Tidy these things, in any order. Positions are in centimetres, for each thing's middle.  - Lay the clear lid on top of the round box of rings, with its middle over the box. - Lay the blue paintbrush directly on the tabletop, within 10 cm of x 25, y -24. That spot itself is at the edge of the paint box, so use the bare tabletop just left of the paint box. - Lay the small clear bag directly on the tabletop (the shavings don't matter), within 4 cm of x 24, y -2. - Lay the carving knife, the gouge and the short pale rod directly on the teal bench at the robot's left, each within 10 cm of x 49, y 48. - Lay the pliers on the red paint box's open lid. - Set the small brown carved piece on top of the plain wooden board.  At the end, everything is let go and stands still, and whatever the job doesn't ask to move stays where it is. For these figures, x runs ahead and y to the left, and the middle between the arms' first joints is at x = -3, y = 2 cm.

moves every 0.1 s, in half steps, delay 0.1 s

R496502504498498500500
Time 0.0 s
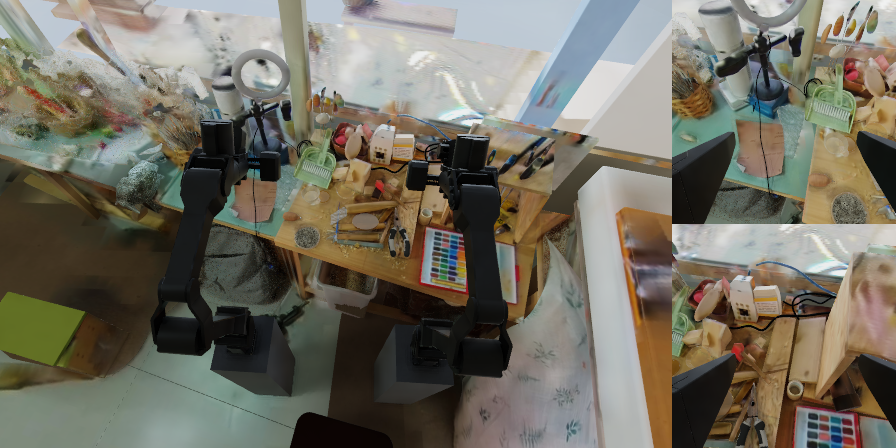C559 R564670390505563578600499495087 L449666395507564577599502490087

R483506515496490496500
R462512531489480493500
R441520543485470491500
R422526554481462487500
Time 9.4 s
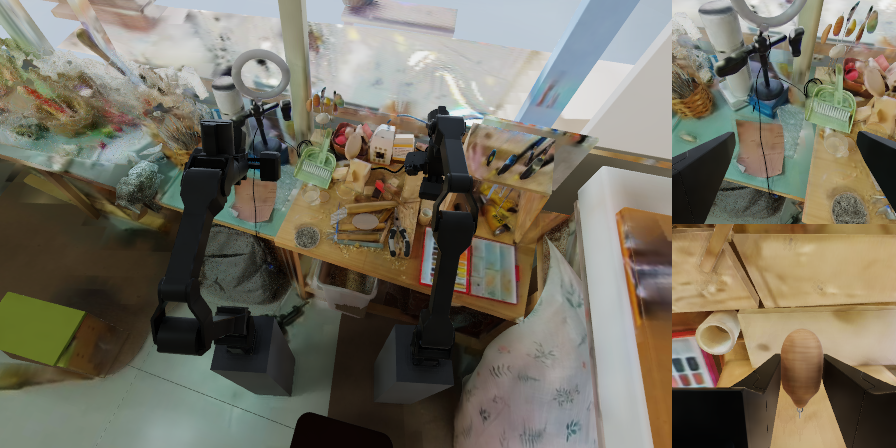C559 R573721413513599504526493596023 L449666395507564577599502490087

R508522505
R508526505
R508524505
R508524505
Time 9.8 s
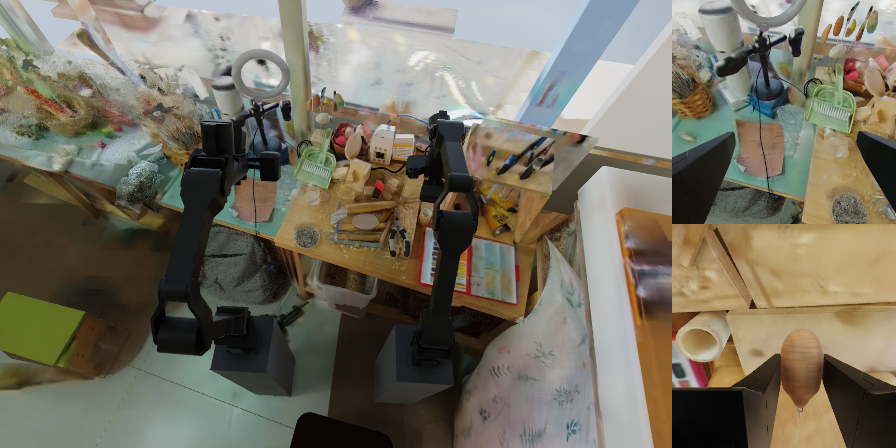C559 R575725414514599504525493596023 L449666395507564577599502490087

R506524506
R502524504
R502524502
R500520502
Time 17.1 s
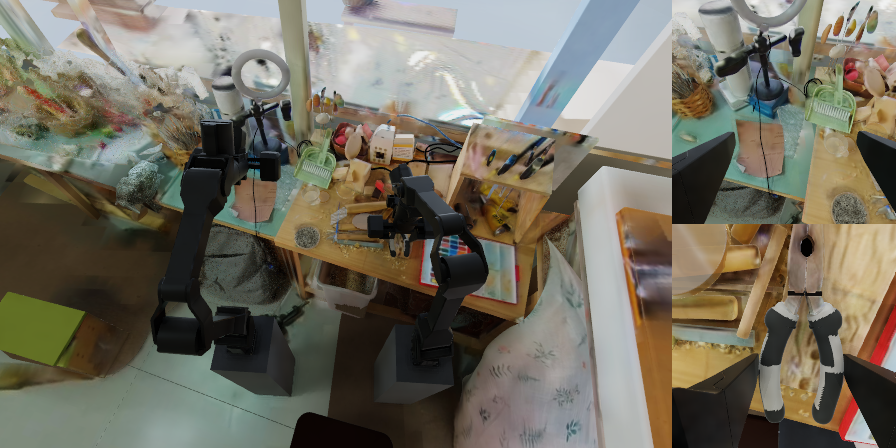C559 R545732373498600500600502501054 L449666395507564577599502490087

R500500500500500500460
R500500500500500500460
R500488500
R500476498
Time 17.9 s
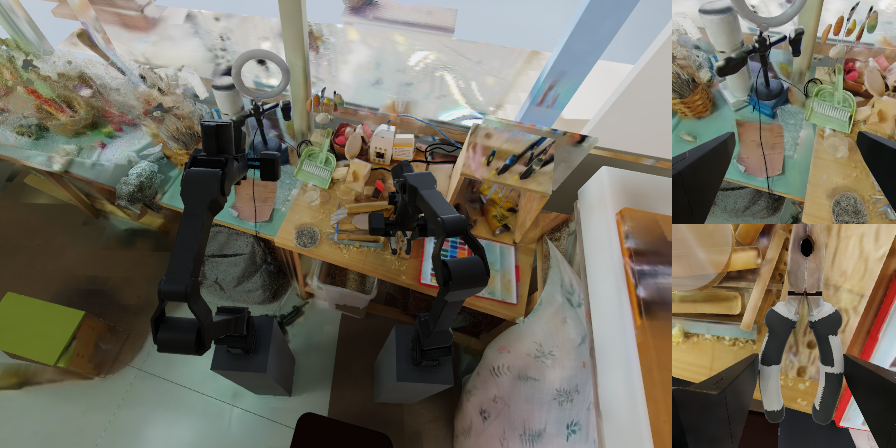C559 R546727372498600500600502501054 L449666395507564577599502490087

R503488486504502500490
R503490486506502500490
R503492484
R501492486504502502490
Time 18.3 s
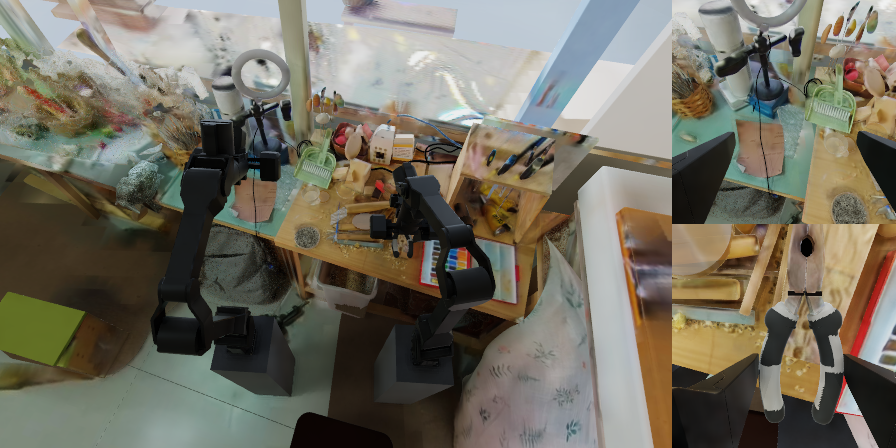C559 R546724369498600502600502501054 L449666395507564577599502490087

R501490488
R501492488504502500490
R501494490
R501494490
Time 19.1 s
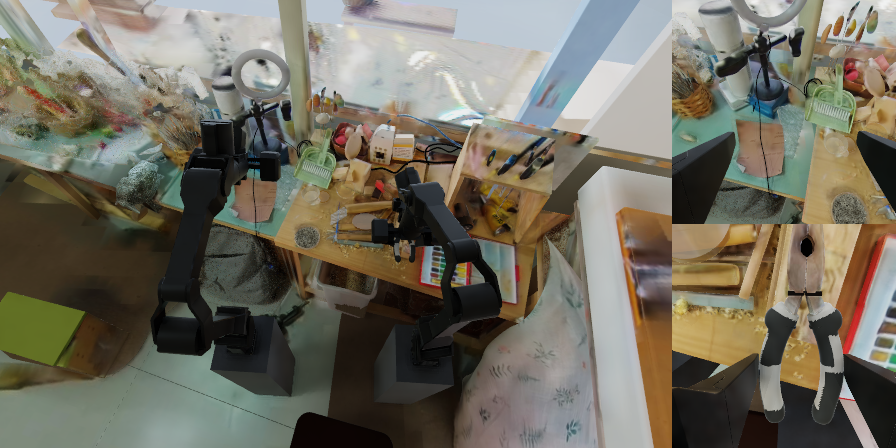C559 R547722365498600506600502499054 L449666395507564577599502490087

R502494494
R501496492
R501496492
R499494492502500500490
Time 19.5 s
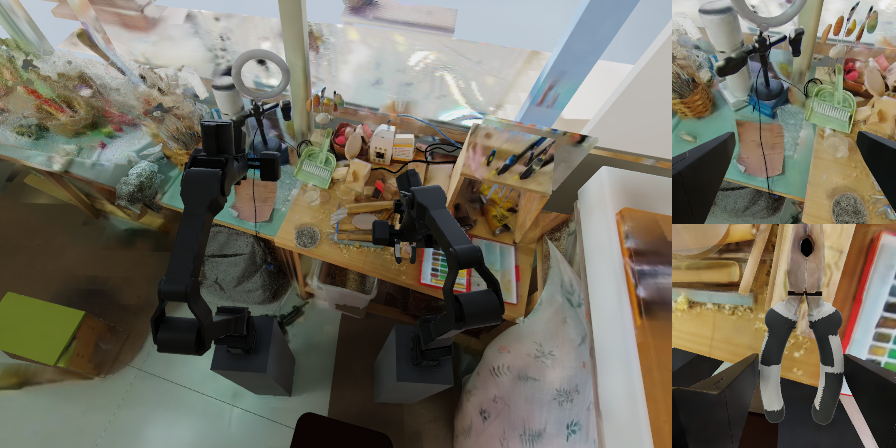C559 R547721364498600508600502499054 L449666395507564577599502490087

R501494492
R501494492502502500490
R501494492
R500496496502500502490
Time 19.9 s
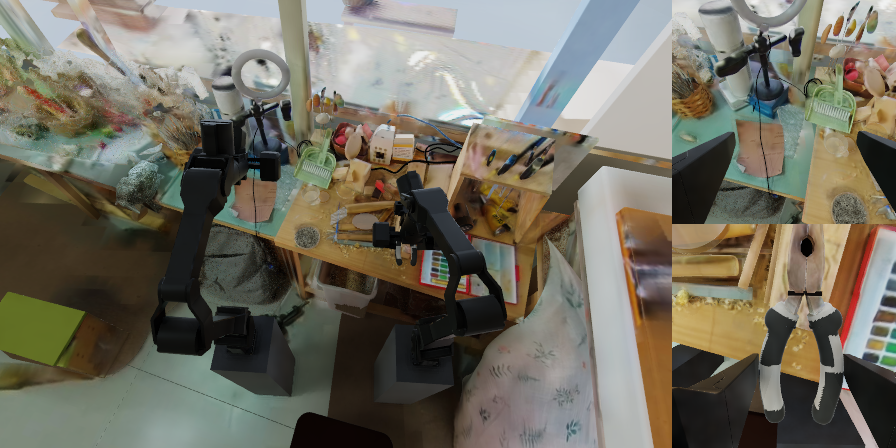C559 R547720362498600509600502498054 L449666395507564577599502490087

hold
hold
hold
hold
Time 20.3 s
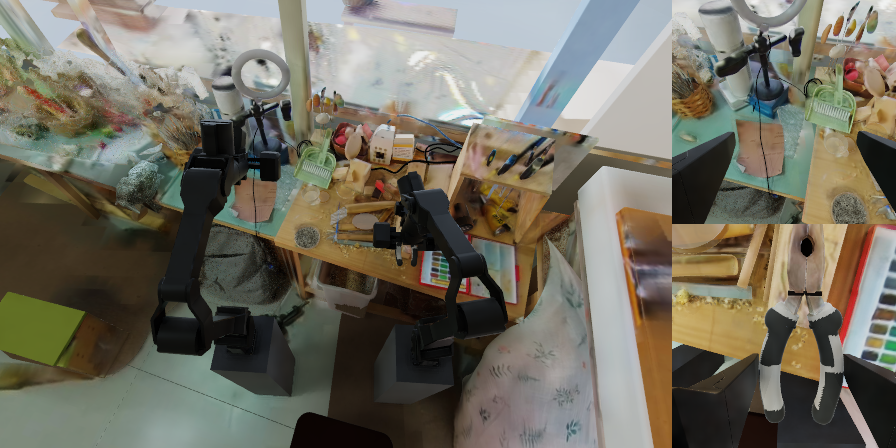C559 R547720362498600509600502498054 L449666395507564577599502490087

hold
R506500500
R522504502
R545508507500502498490
R567510505
R586512501500502496490
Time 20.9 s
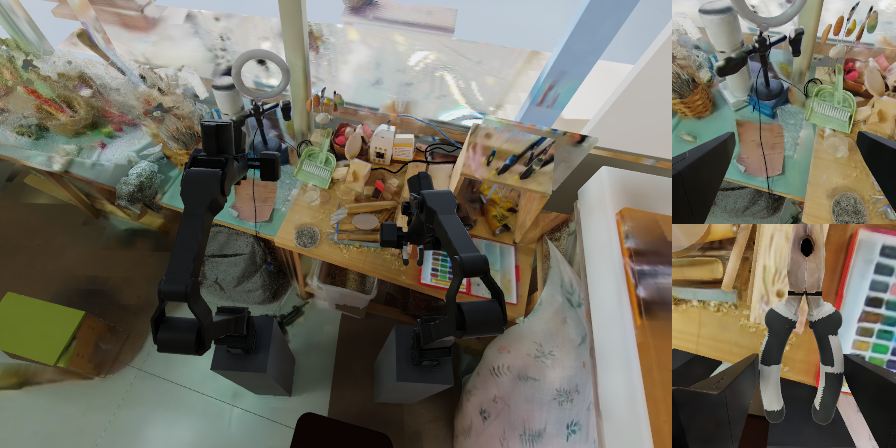C559 R553720362498600510600502497054 L449666395507564577599502490087

R600514492
R609516482498502496490
R614516471498502496490
R613516461498502494490
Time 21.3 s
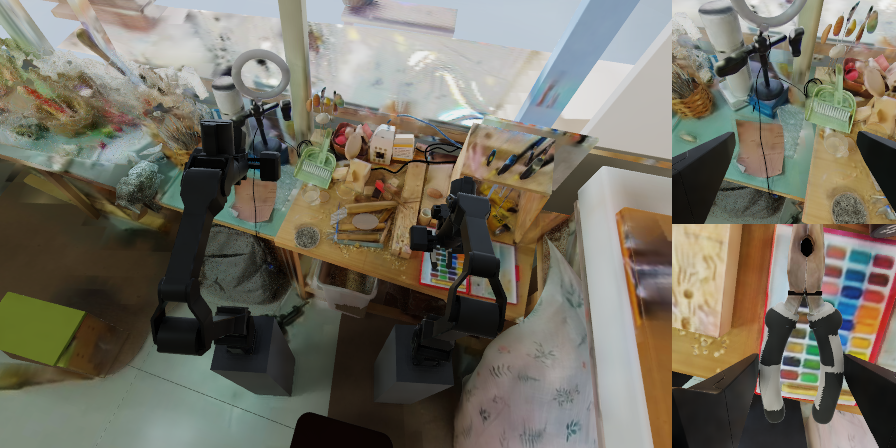C559 R574723360500600509600500496054 L449666395507564577599502490087

R609516452
R600516444498502496490
R588516439
R572514440498500498490
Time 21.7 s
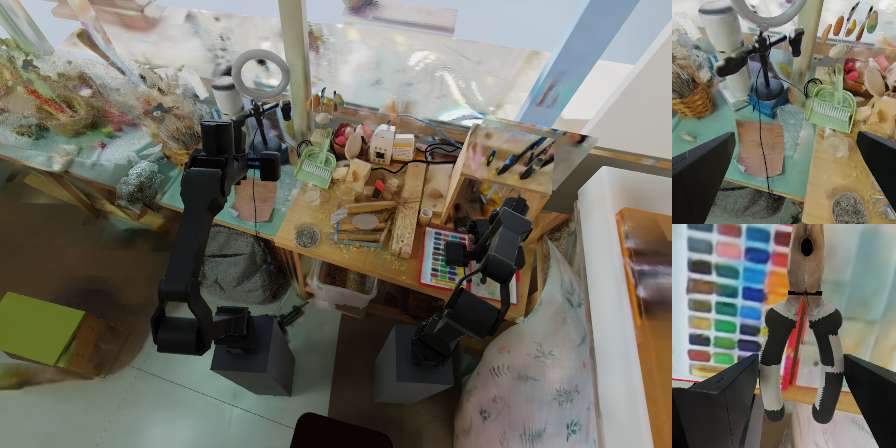C559 R595726351503600509600497494054 L449666395507564577599502490087

R556510446
R541508457498500498490
R522506474
R509504489
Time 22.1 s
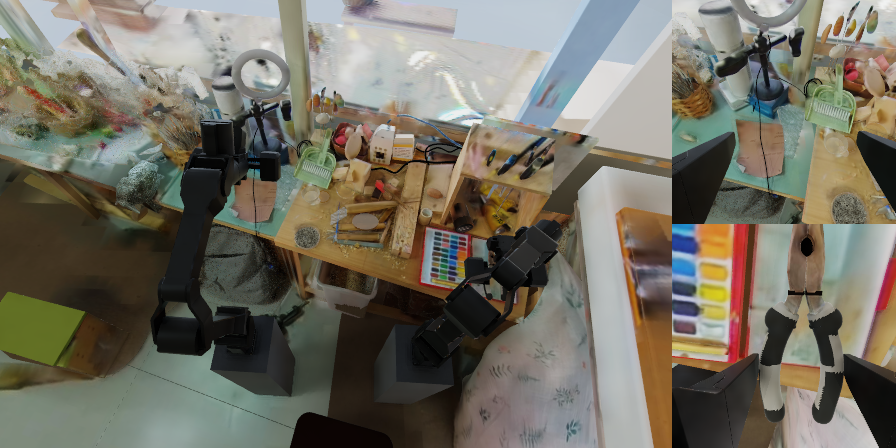C559 R606728341504600508600497494054 L449666395507564577599502490087

R502500498
hold
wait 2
R505508508498500502490
R507514515496502504490
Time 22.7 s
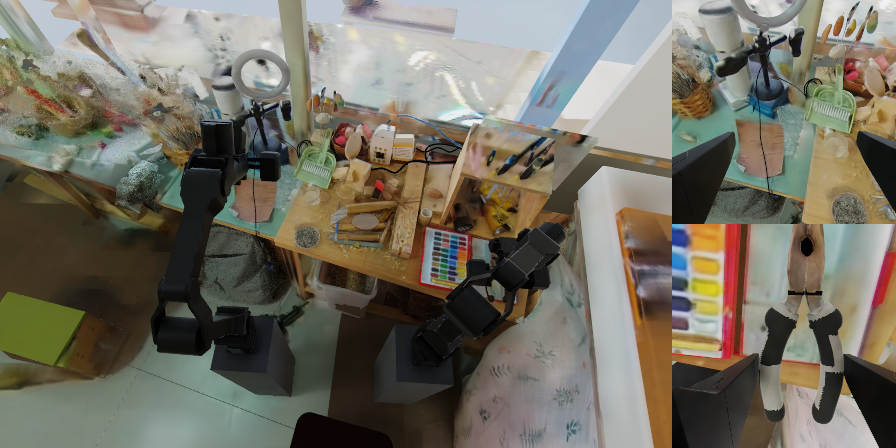C559 R607728340504600507600497494054 L449666395507564577599502490087

R509516519494502504490
R511514519494500504490
R511514519494500504490
R513514519
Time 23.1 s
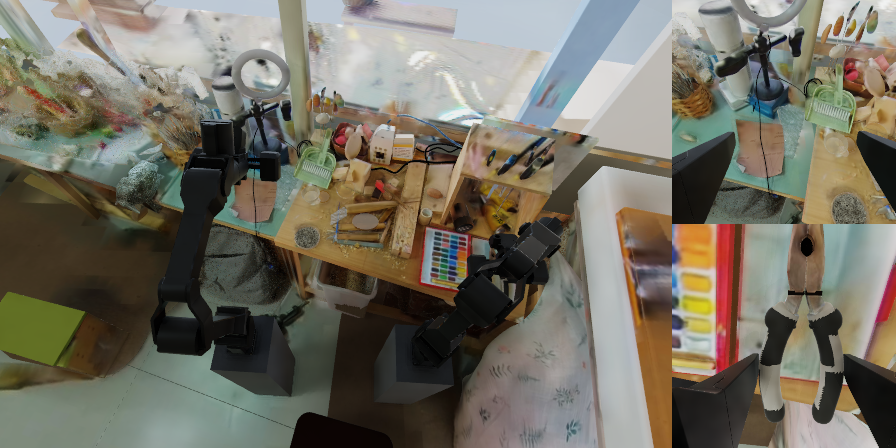C559 R608731344500600504600500494054 L449666395507564577599502490087

R513514519496500502490
R511516517494500504490
R509520513
R505524508
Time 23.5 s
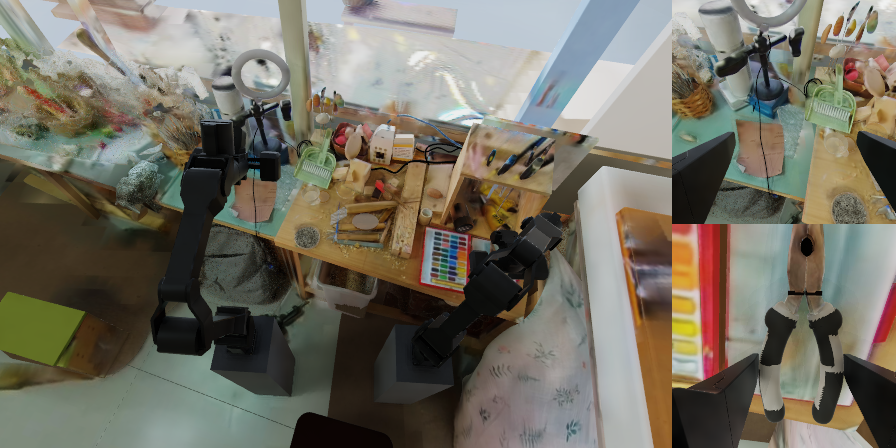C559 R610735348498600501600502494054 L449666395507564577599502490087

R500522502
R500518500
R500508500
hold
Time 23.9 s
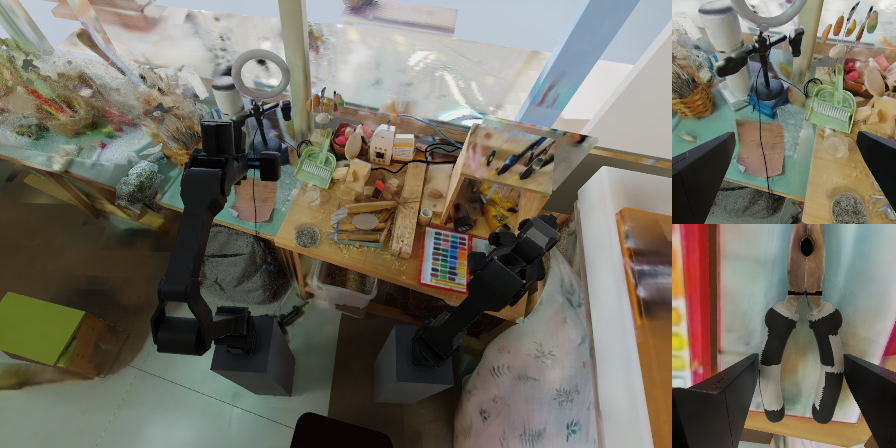C559 R611739348498600501600502494054 L449666395507564577599502490087

R500500500498500502516
R502500500498500500516
R502500500500500500515
hold
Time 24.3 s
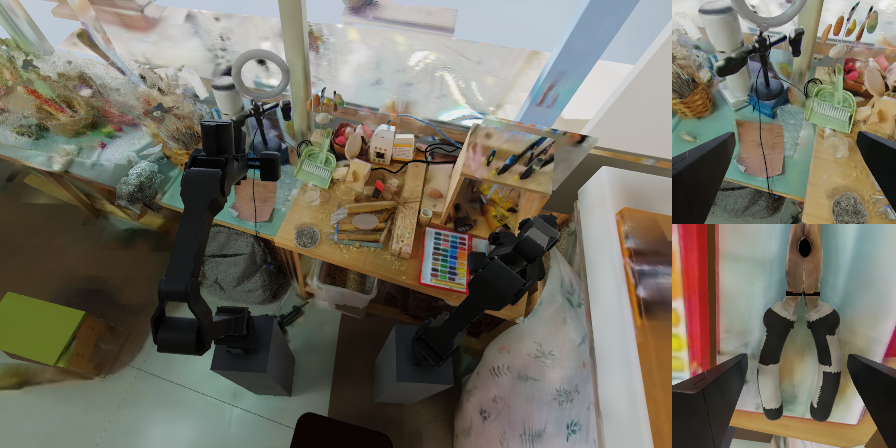C559 R611739348497600500600503494070 L449666395507564577599502490087

hold
hold
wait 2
R498490500
R500476500
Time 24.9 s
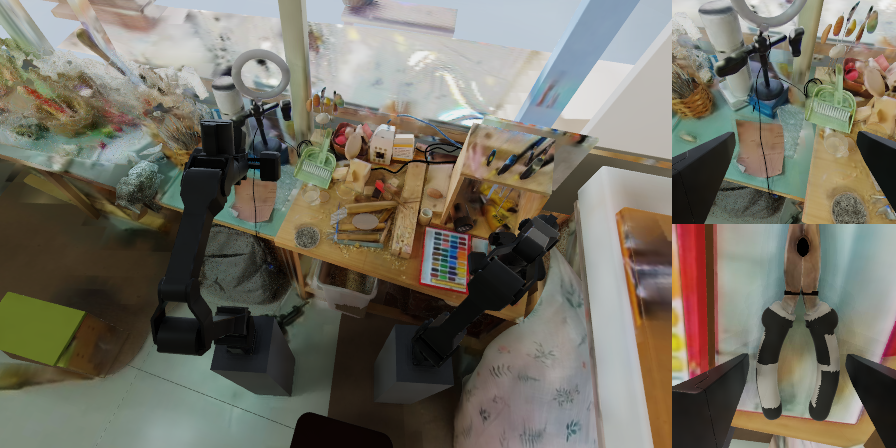C559 R611738348498600500600502494069 L449666395507564577599502490087

R500476500
R502478496
R504476494
R506472496
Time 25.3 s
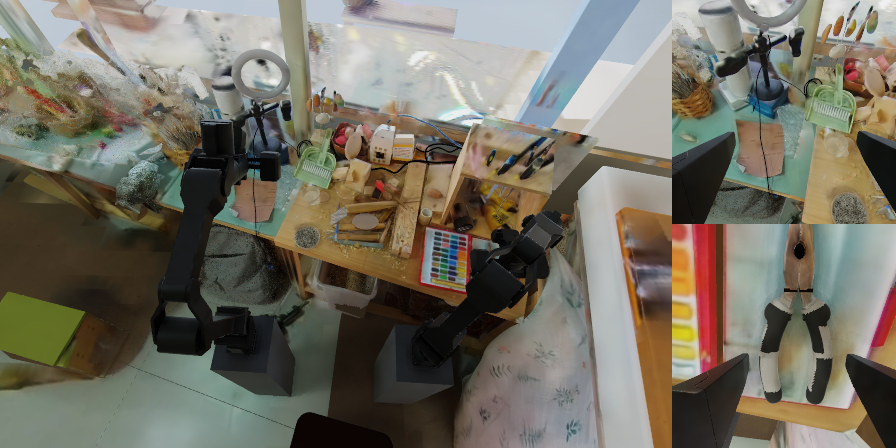C559 R611734348497600500600503494069 L449666395507564577599502490087

R505474490
R509474487
R509476487
R509478489
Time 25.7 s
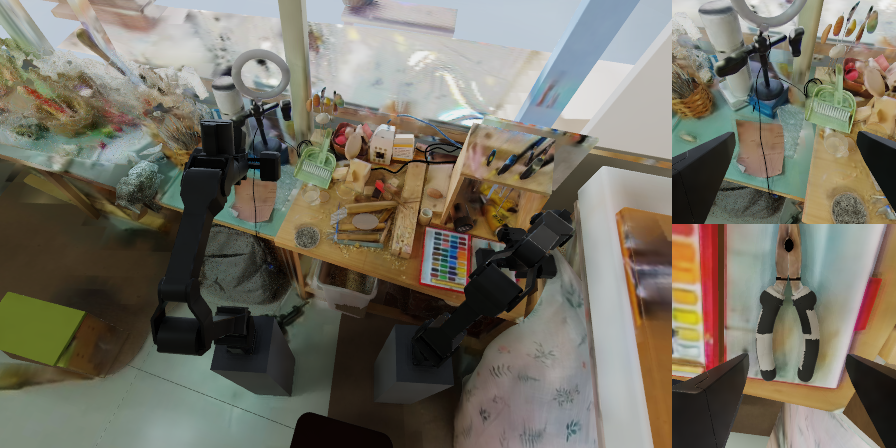C559 R613729346497600500600503494069 L449666395507564577599502490087

R509478487
R509478487
R509476489
R509478487
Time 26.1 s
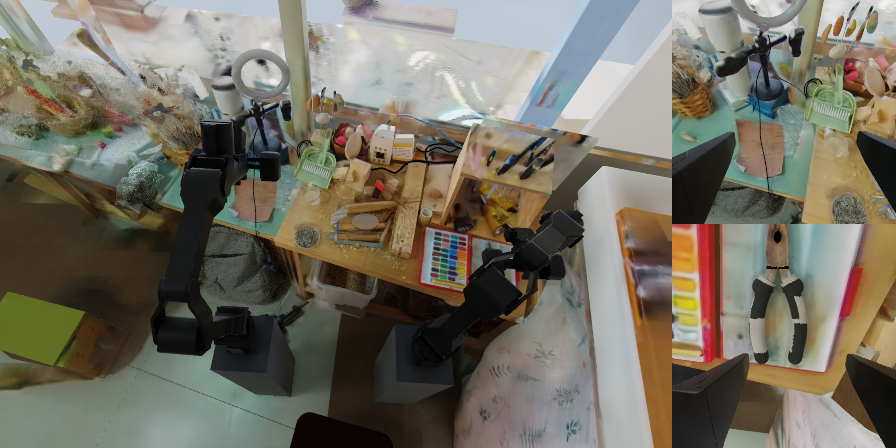C559 R615724343497600500600503494069 L449666395507564577599502490087

R507480489
R504490496
hold
hold
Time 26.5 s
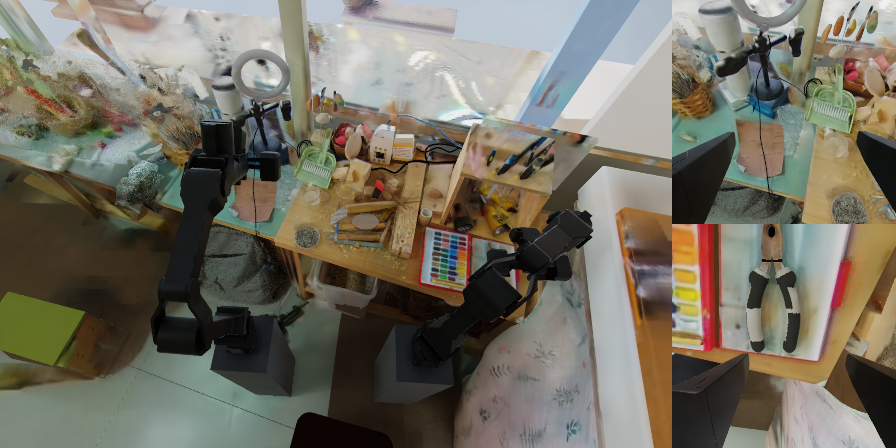C559 R616721342497600500600503494069 L449666395507564577599502490087

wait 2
L504504504498500498500
L519518513490502495500
L540538523479506492500
L562560529471508488500
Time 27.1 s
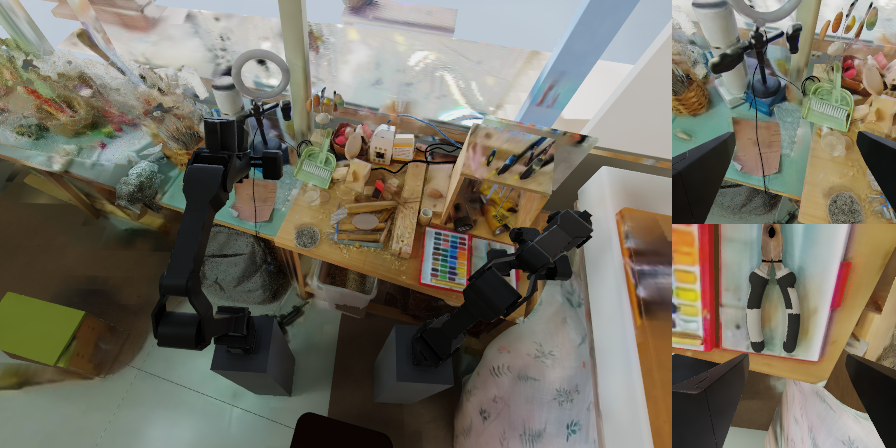C559 R616721342497600500600503494069 L451669397509567574599499489087

L579574532463508487500
L592590529455508485500
L602602520451508488500
L609614508447506490500
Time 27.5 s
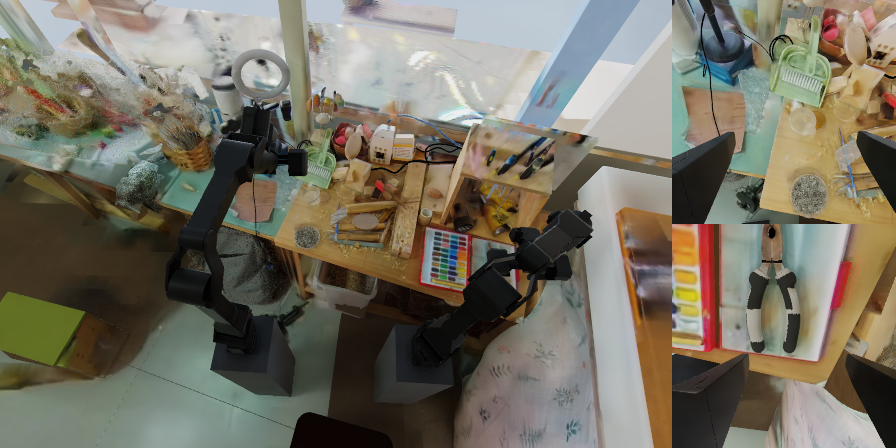C559 R616721342497600500600503494069 L468684403519583552598487486087

L610616498447504494500
L605618486448502500500
L595612477452500504500
L580602470458500505500
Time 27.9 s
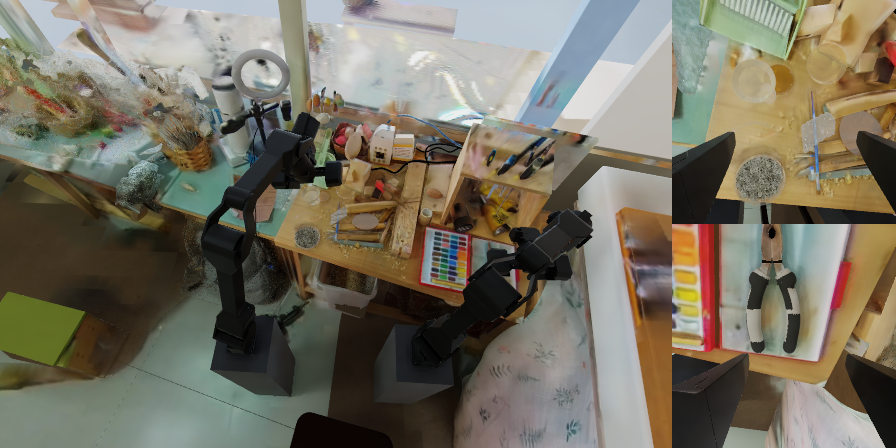C559 R616721342497600500600503494069 L489707402522596519597480489087

L564584467466498505500
L548564470474498506500
L529538482484500505500
L512514493494500502500
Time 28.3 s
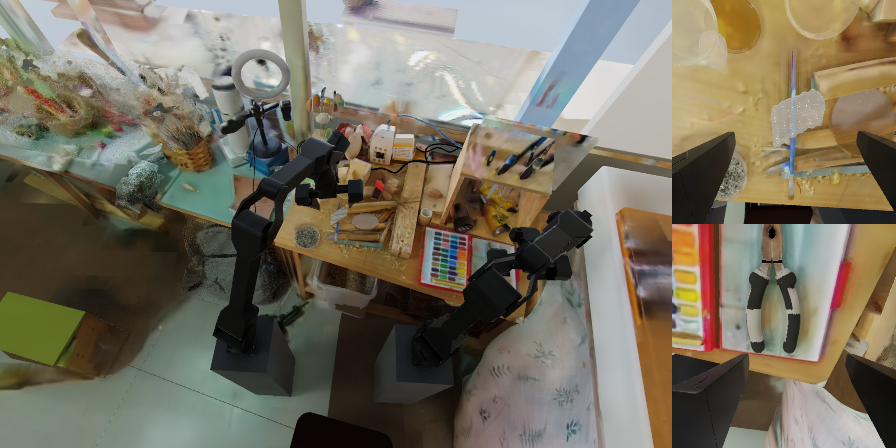C559 R616721342497600500600503494069 L501723396517598497598482495087

hold
hold
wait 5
L502510502500500500488
L504518502500500500488
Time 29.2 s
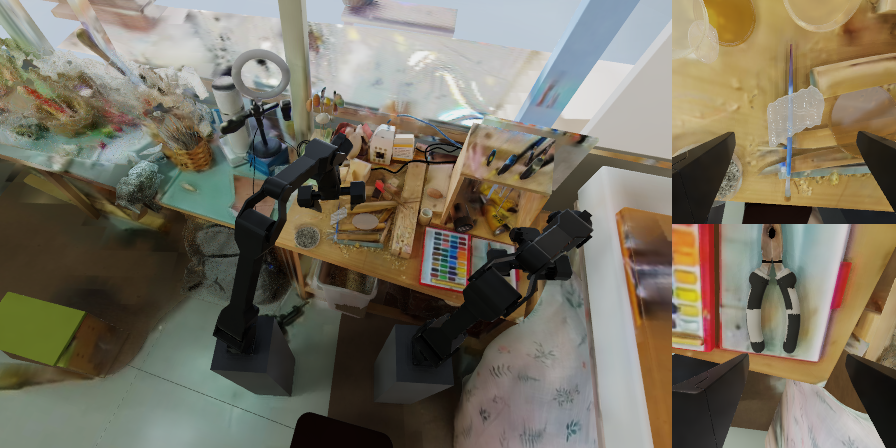C559 R616721342497600500600503494069 L502724395517598496598483495081

L506524502500500500487
L506524502500500500488
L506522502
L504522502
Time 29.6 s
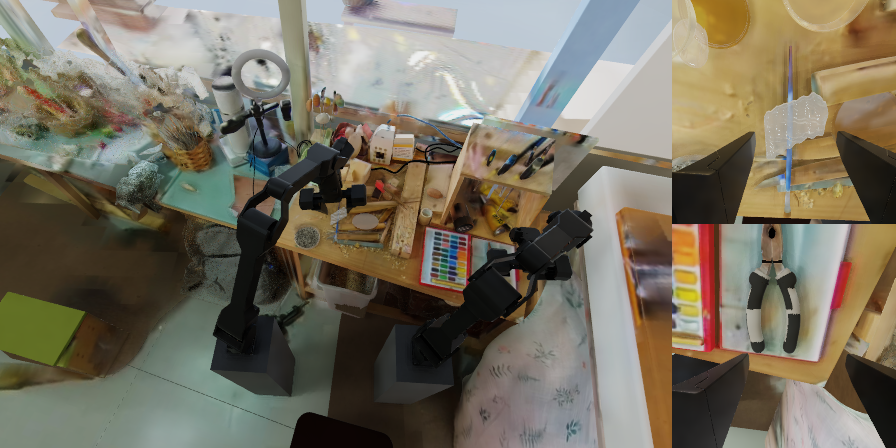C559 R616721342497600500600503494069 L503728396517598496598483495060

L504524500
L504522500
L502516500
L502514502
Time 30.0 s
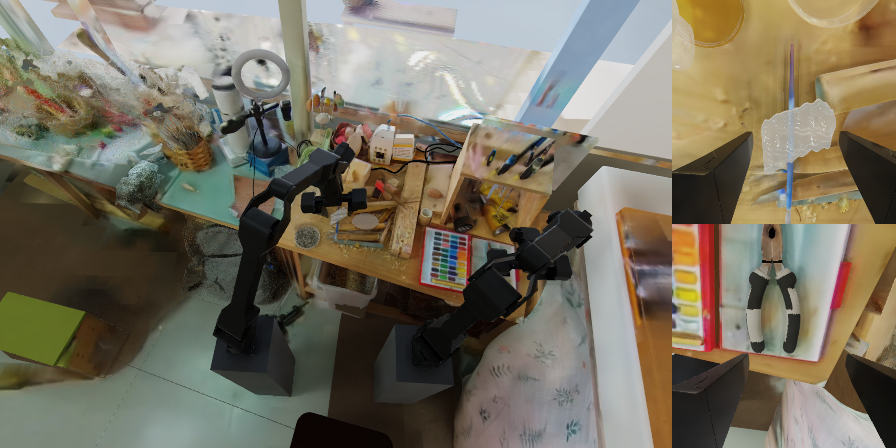C559 R616721342497600500600503494069 L504733396517598496598483495061

L502508502
L502504498
L500500500500500498460
L500500500500500500460
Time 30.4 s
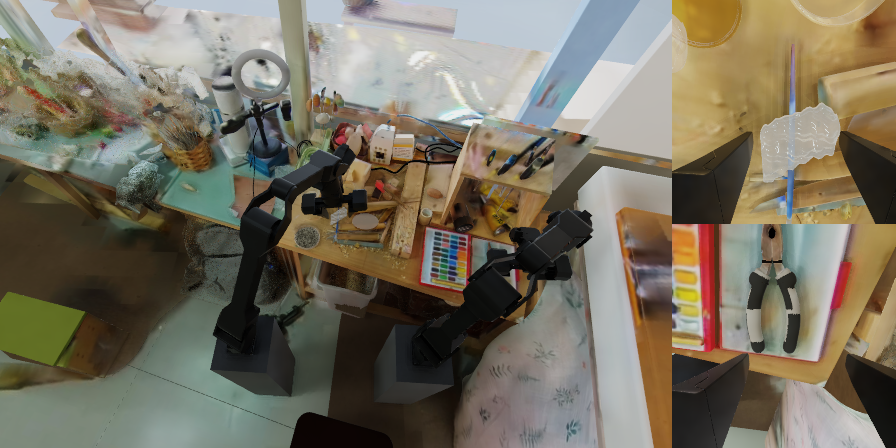C559 R616721342497600500600503494069 L504734396517598496598483495054

L500498502500500500460
L500498500500500500460
L500500500500500500460
L500500500500500500460
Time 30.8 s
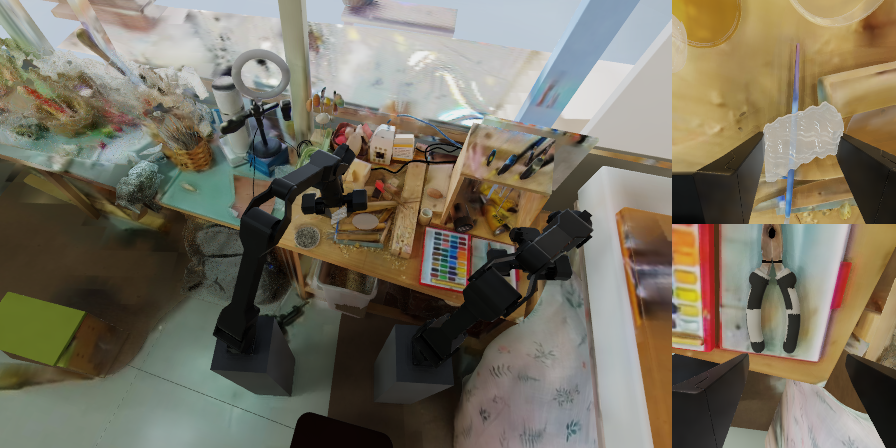C559 R616721342497600500600503494069 L504734396517598496598483495044

L500488500
L500476500
L500478500
L502480494504506504490
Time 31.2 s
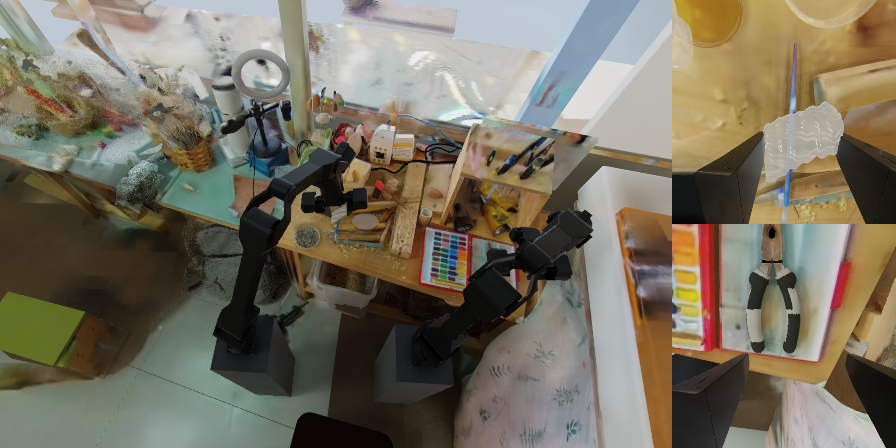C559 R616721342497600500600503494069 L504732396517598496598483495044

L503480488505512508490
L503482488504510506490
L501488492502506504490
L500494494502506504490
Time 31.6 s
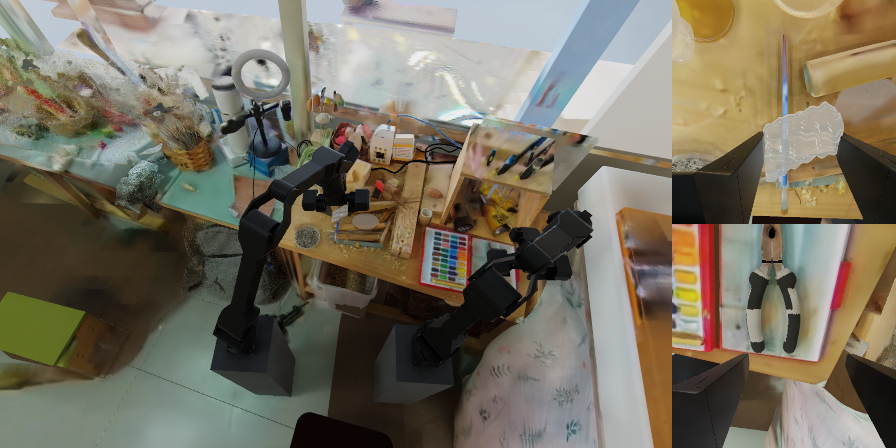C559 R616721342497600500600503494069 L504728394514599497598486489044

L504494494502506504490
L503496492502506504490
L501494492502506502490
L500496494502506502490
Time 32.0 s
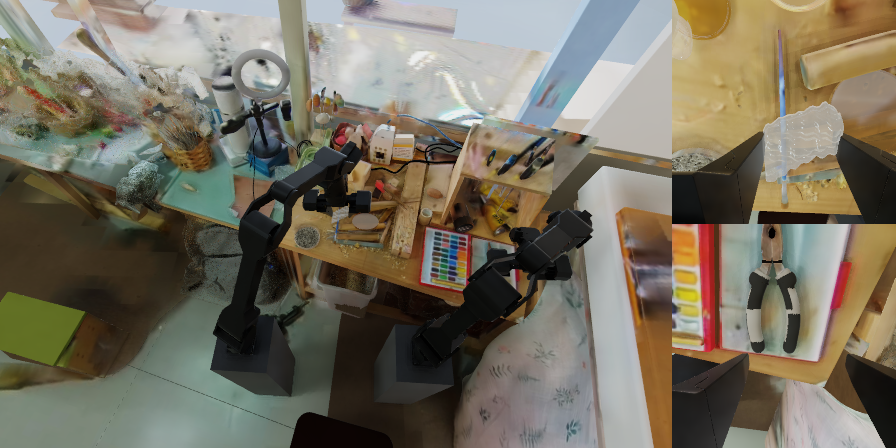C559 R616721342497600500600503494069 L505727392511599498598489485044

L502496494502506504490
L502496494502506504490
L501496492502506504490
L501496492502506504490
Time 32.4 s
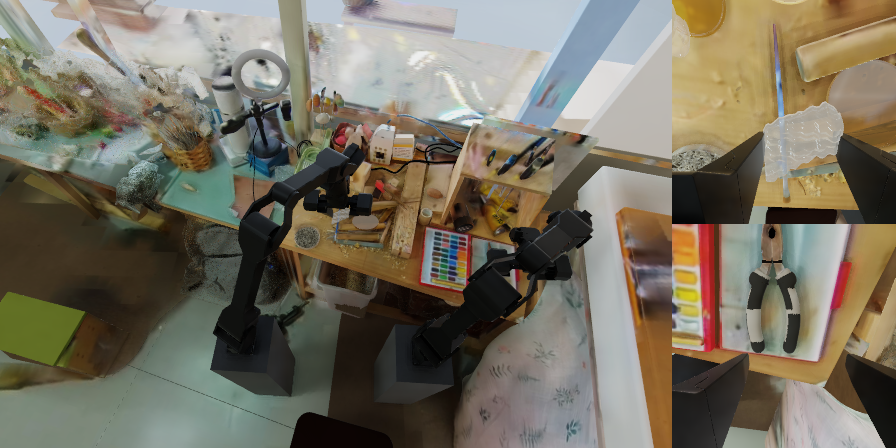C559 R616721342497600500600503494069 L505727391509600499598491481044

L501494492504506504490
L499496492502506504490
L502498496
hold
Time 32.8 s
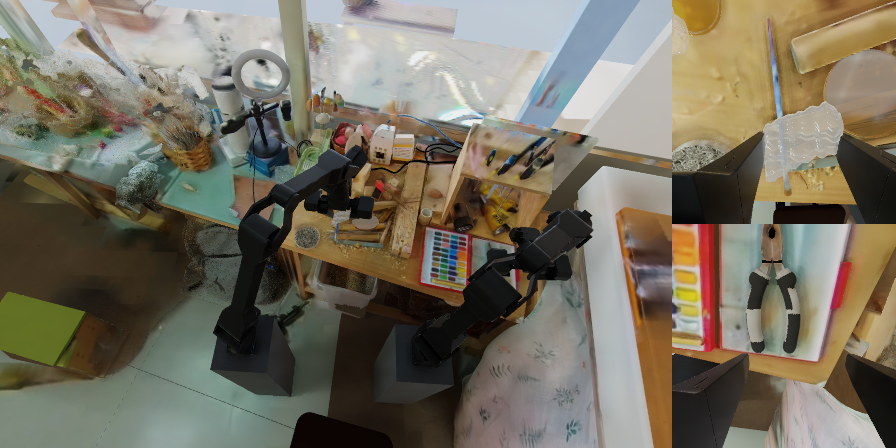C559 R616721342497600500600503494069 L505726389507600501597494477044

hold
hold
L501500490502508502490
L504504480504516504490
L508504473504520504490
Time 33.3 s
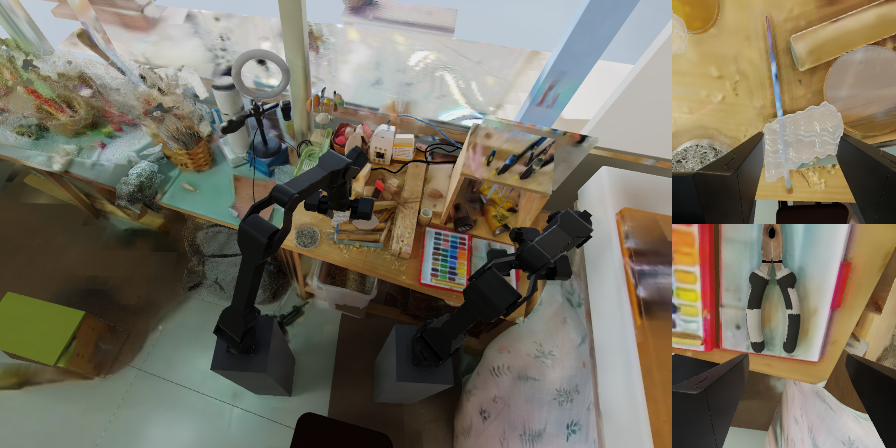C559 R616721342497600500600503494069 L505726388506600501596495474044

L508504473504520504490
L506502473504520504490
L506502473504520504490
L508504473504520504490
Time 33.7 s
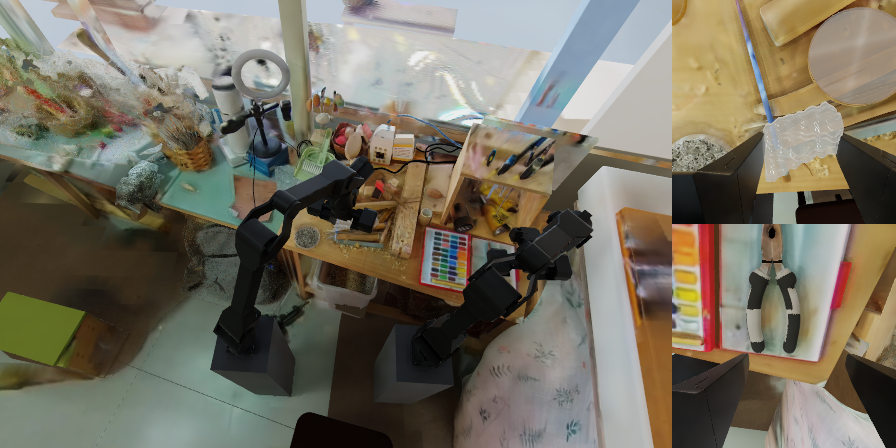C559 R616721342497600500600503494069 L507727383504600503592498460044

L506504473504518504490
L506504475506518504490
L506504475506520504490
L506504473504518504490
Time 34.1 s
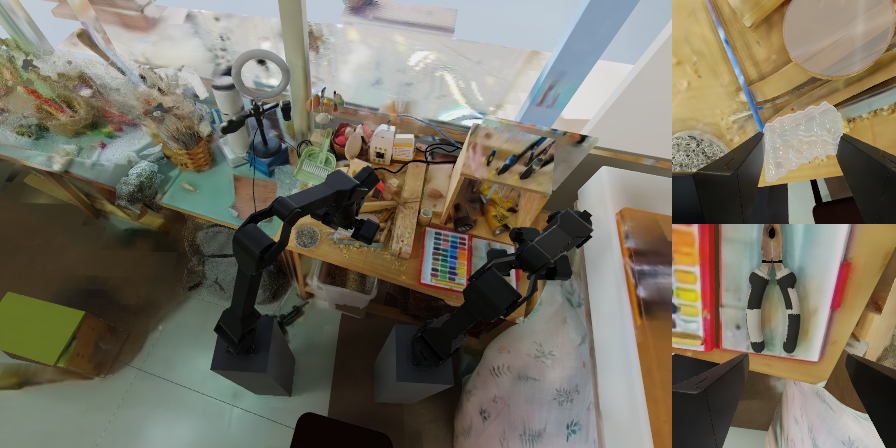C559 R616721342497600500600503494069 L508727378502600507586502448044

L508506473502516504490
L508510475502512504490
L506512475502510502490
L506512477502508500490
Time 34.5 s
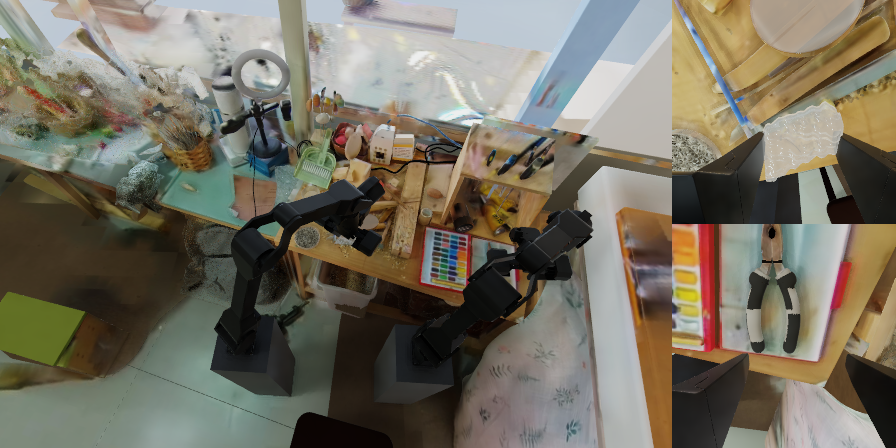C559 R616721342497600500600503494069 L509729372500600508580505440044

L506514477
L506516479
L504516480
L505518482
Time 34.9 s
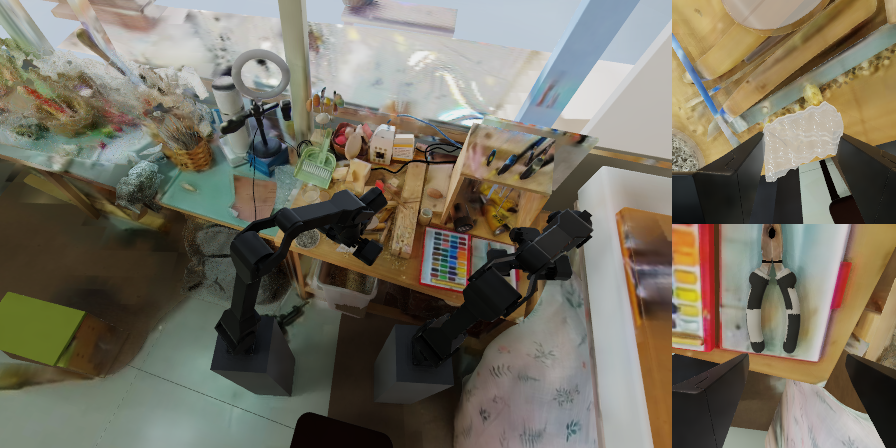C559 R616721342497600500600503494069 L510732368500600509578505437044

L503520484
L501518492
L502516498
L500510500
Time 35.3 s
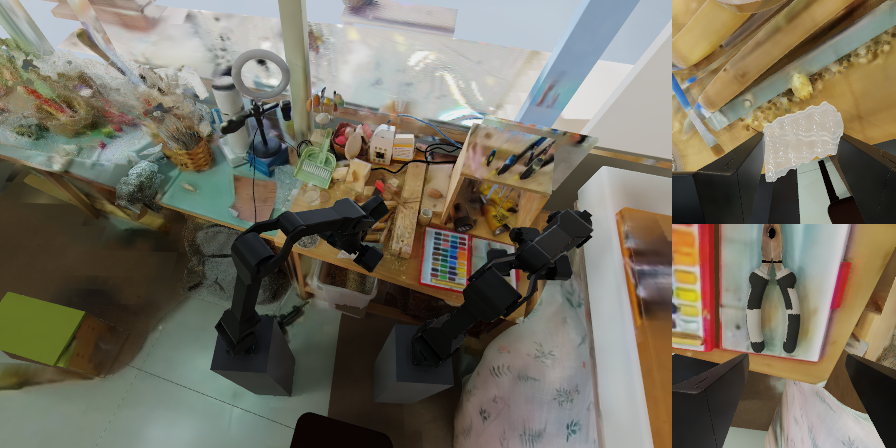C559 R616721342497600500600503494069 L511735366501600509578505437044

hold
L500500498500500500516
L500500500500500500516
L500500500500500500515
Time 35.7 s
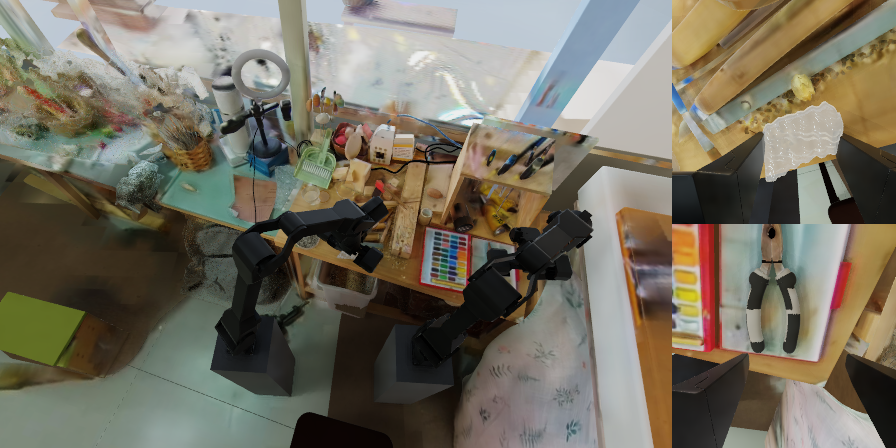C559 R616721342497600500600503494069 L511736366501600509578505438051

hold
hold
hold
L500488500
L500476500
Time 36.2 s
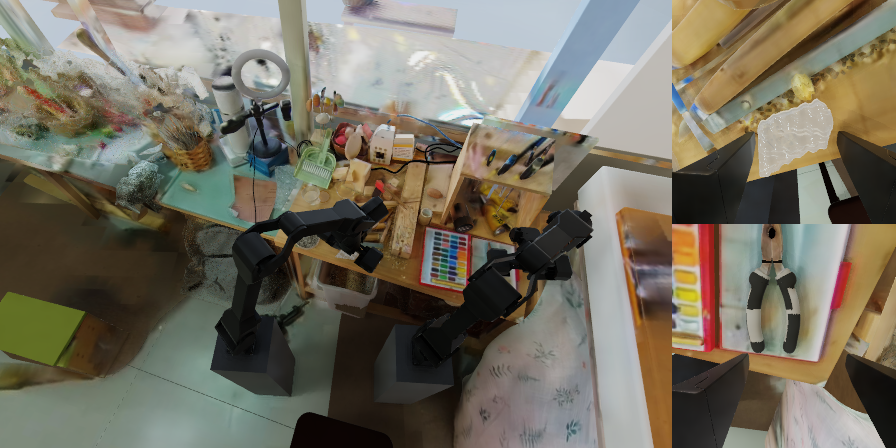C559 R616721342497600500600503494069 L511736366501600509578505438058

L502470500
L498472502500496500500
L494474506498490500500
L493474509498488500500
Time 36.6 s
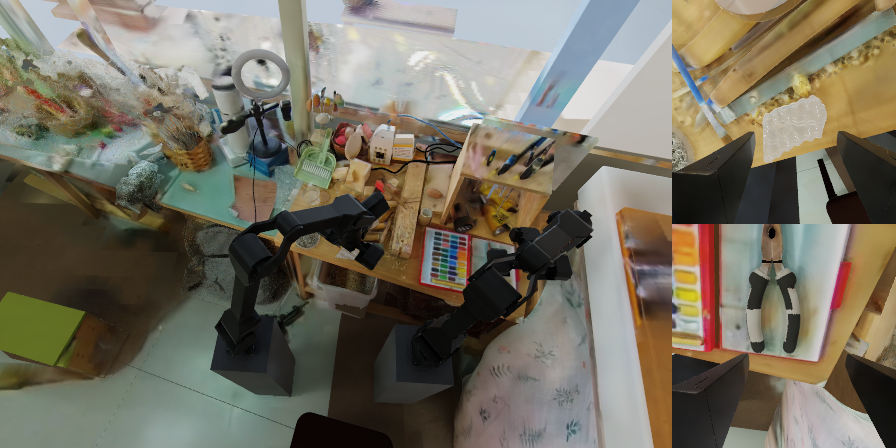C559 R616721342497600500600503494069 L510731366500600509579505439058

L487478513496482500494
L487484515496478498495
L491490513496482498500
L491494509496484498496
